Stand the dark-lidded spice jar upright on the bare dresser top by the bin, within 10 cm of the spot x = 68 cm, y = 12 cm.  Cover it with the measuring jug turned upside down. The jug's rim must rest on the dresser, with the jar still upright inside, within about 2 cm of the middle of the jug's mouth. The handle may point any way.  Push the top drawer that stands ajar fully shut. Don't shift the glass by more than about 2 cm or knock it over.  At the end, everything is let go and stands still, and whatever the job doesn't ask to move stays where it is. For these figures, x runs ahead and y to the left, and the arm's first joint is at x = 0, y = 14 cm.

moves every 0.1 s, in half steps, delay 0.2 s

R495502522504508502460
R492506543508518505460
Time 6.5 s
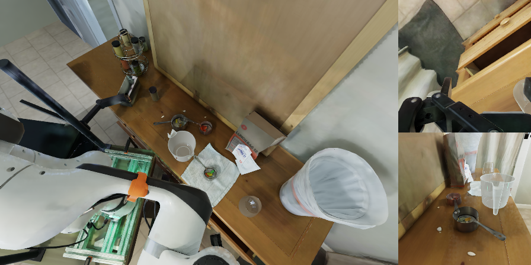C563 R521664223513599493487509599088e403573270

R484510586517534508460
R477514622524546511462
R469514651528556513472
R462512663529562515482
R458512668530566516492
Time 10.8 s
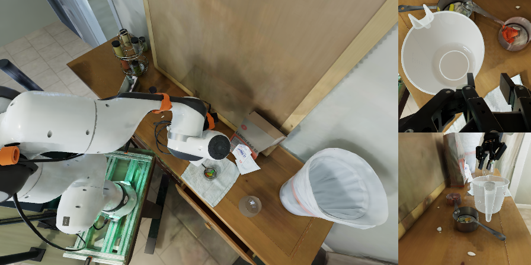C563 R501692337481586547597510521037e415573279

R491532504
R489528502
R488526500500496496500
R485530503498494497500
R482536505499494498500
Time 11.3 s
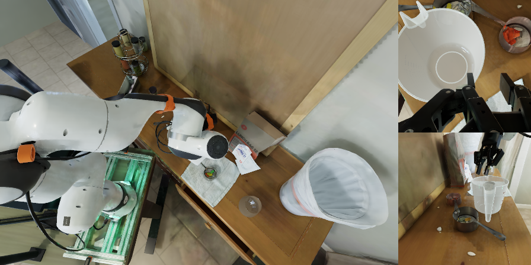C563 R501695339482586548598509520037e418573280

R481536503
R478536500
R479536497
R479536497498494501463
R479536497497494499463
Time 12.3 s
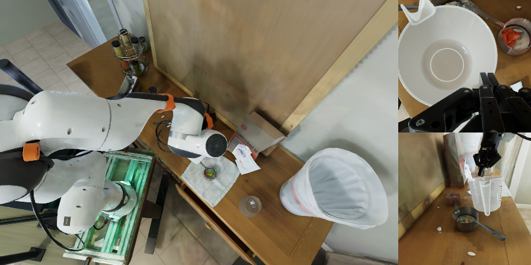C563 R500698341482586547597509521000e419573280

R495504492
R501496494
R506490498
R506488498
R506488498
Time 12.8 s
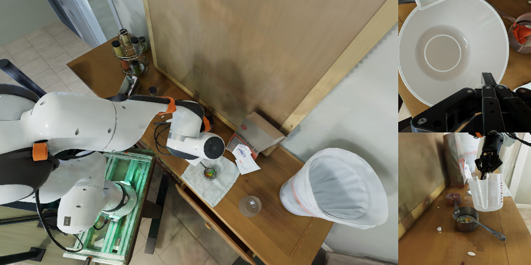C563 R498701340481586547597510523000e420573280

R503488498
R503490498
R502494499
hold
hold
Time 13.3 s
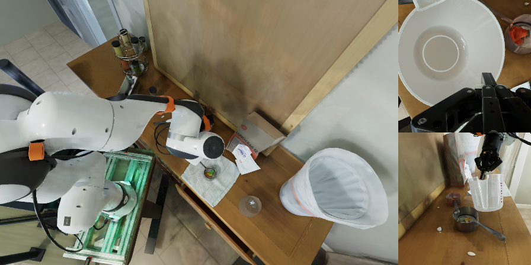C563 R499700340482586547597508522000e419573280

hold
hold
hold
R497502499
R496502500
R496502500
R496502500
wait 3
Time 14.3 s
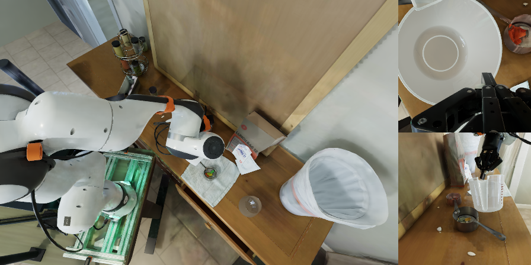C563 R499700340482586547597508522000e419573280

hold
R500502500498508501500
R500502500498518501500
R503502501498532501500
R506500498498542497500
R507500496497550495514
R502500496496554493509
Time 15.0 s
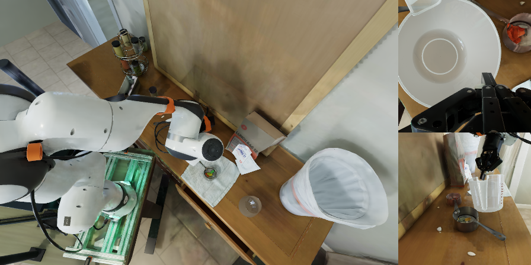C563 R499700340485585550599511511000e418573280

R502498496494552494519
R501498494493550493509
R501496494493540493521
R503494493496530493511
R504494495496518493510
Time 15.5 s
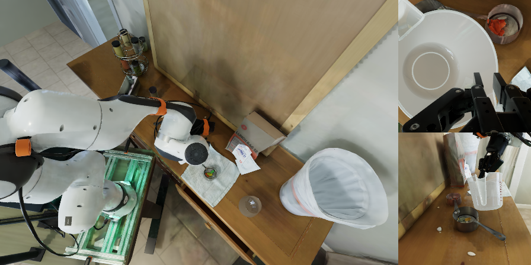C563 R500701340500585552597512481021e412573281

R506492494496512493500
R507492496496508493500
R508492497496506493500
R508494497496504493500
R506494498496502493500
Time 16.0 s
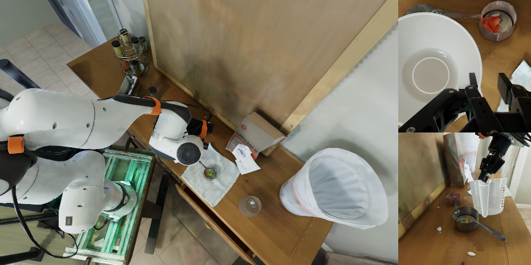C563 R499701340504586551596512474032e409573281

R503496501
hold
hold
hold
hold
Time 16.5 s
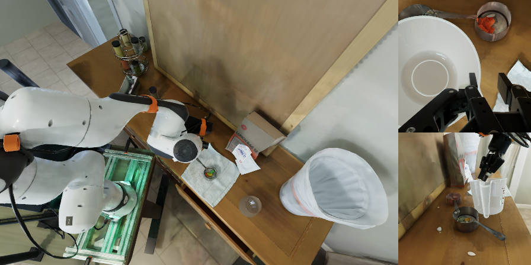C563 R500700340507587550596508472032e408573281

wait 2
R502504506503498508500
R503506512503496512500
R505510523505494523500
R508514531507490529500
R513514527506490527500
R516516525506492527492
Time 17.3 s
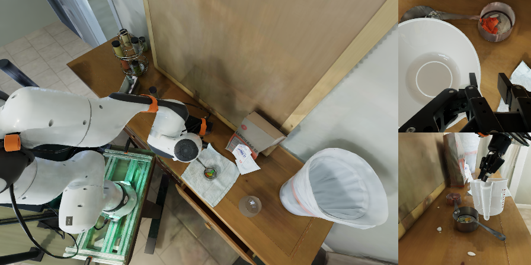C563 R498701342502586551595513473032e410573281

R516516521505492526492
R513514520505492526494
R512510518504490524500
R509508518504492521492
R505506516504492521492
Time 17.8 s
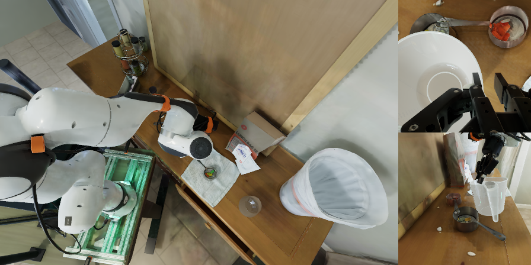C563 R499703346490585552594525477023e418573282

R507506510504494517478
R507504503501494513485
R509502499501494509487
R508502497500494507494
R508502497500494507494
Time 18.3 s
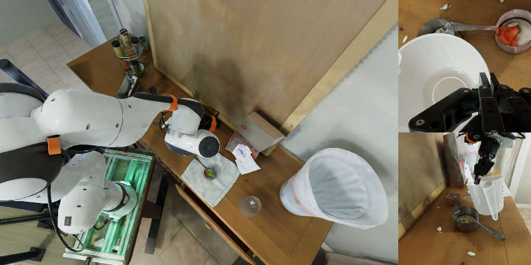C563 R498703349485583553593531478006e423574282

R507502496500496507494
R508502497502496506494
R506500498
R504500500
hold
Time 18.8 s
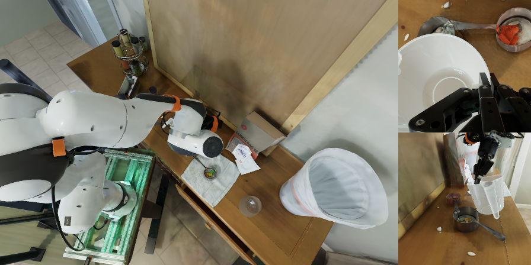C563 R499704348481583553592534480006e425574282

hold
hold
R497498502
R497498502
hold
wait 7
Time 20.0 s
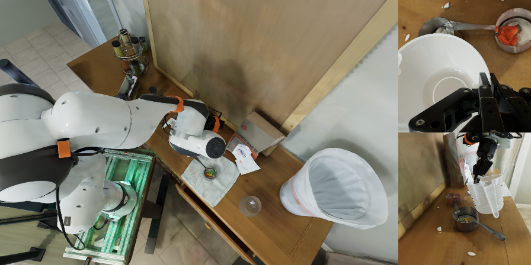C563 R500704348480582553592534481006e427574282

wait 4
R498502497
R498502497
R498502497
hold
hold
hold
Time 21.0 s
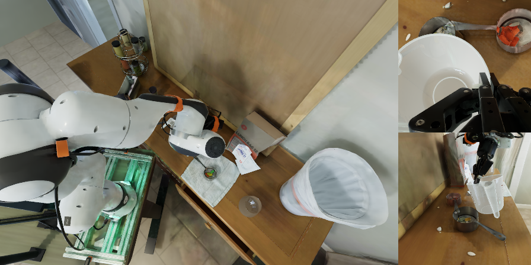C563 R499704348480582553592534481006e426574282

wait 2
R504484500502494499494
R503470498505484497494
R501466494507470493494
R501466490509458492494
R500474486511450491494
R500480486511446491494
R497486488511444491494
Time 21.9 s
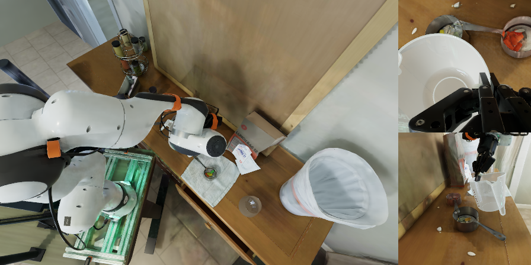C563 R498699348477582553596529497006e424574281

R495490492511442491494
R491494494512442492494
R492496495512442492494
R490498495512442492494
R488500496512442492494
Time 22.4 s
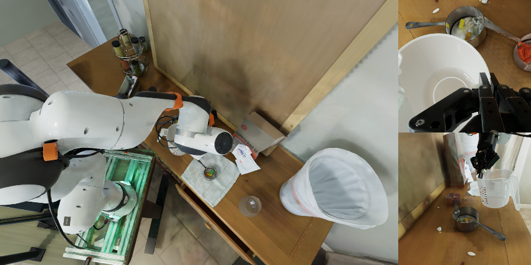C563 R495697347468581549593518531006e425574281

R484500498512442492494
R483502499512442492494
R482502502510444493494
R482504505508448495494
R489504505505462497494
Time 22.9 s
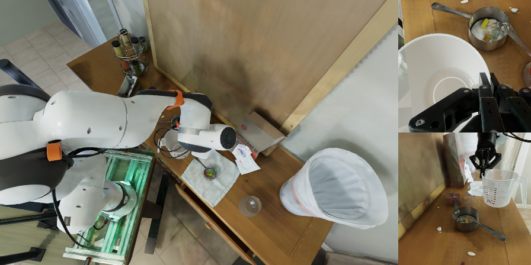C563 R491696346459580543579507561006e426574281

R496510505503474501494
R501516502499484503494
R503520501498488504494
R504524502498490504494
R506526501498490504494
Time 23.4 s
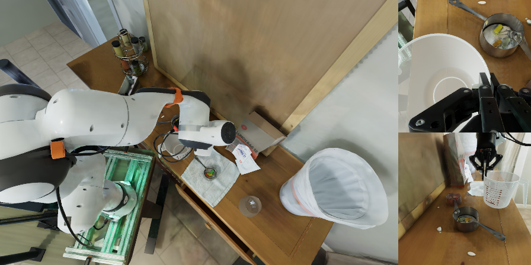C563 R489697346456581540570502571006e427574281

R507522503498492504494
R509518503497494502494
R512514504497494502494
R514510503496494500494
R514510503497494499494
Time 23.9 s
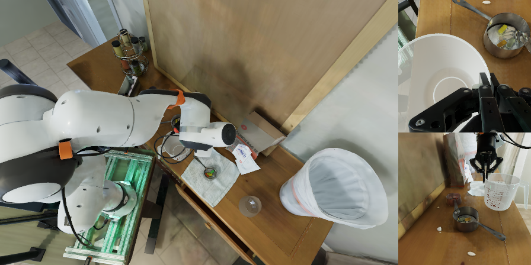C563 R488699346454580540569503573006e429575281

R514510503497494499494
R510510505
R508508505
R505506504
hold
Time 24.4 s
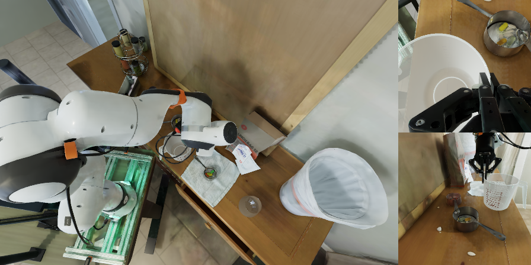C563 R489700346454580538567504575006e431575282

hold
hold
hold
hold
R499500498498502501525
R499500498498502501525
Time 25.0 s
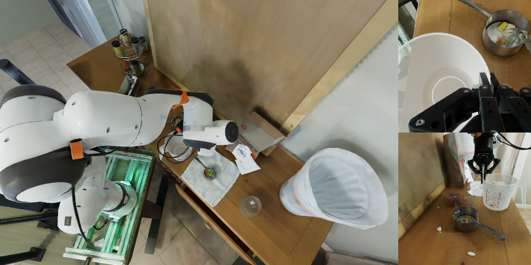C563 R490700347453580537566504575006e432576282

R499500498498502501524
R499500498500500500515
R499498498500500500506
hold
hold
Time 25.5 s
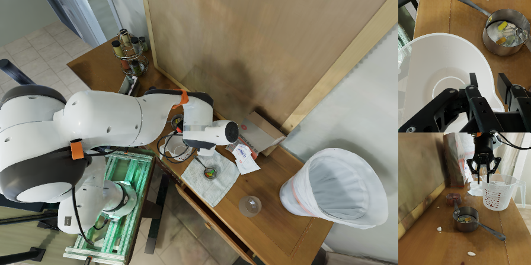C563 R489700347453580537567504574031e432575282

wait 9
R497478502
R494458506
R480428525501500502540
R466404543503500505540
R443432585509500511540
R424466618517500515540
R410504641520498520536
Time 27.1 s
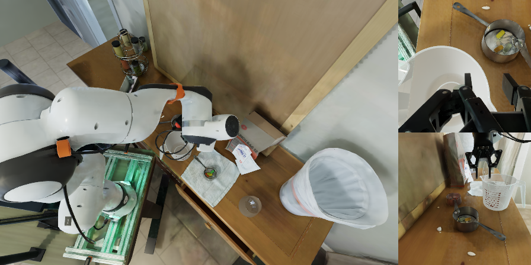C563 R487691351452580537566504575052e429575282

R405530647522498524526
R411546650522500524517
R417552651524502523508
R422552653525502524500
R425548656527502523500
